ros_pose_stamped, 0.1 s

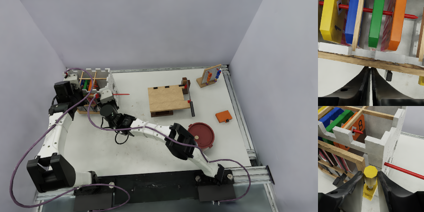R 395 228 223, 92 37 -12, 37 -93 -4, 19. L 412 353 217, 78 8 -62, 11 -99 0, 0. Camera -99 -21 995, 49 -3 -87, -7 -100 -1
right_pose: {position: {x: 0.3953, y: 0.2280, z: 0.2234}, orientation: {x: -0.737, y: -0.129, z: -0.648, w: 0.140}}
right_gripper: {position: 0.0187}
left_pose: {position: {x: 0.4122, y: 0.3534, z: 0.2172}, orientation: {x: -0.900, y: -0.048, z: -0.433, w: 0.021}}
left_gripper: {position: 0.0000}

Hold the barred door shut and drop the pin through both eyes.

right_pose: {position: {x: 0.3955, y: 0.2299, z: 0.2113}, orientation: {x: -0.742, y: -0.136, z: -0.643, w: 0.133}}
right_gripper: {position: 0.0000}
left_pose: {position: {x: 0.4142, y: 0.3532, z: 0.2173}, orientation: {x: -0.899, y: -0.046, z: -0.436, w: 0.019}}
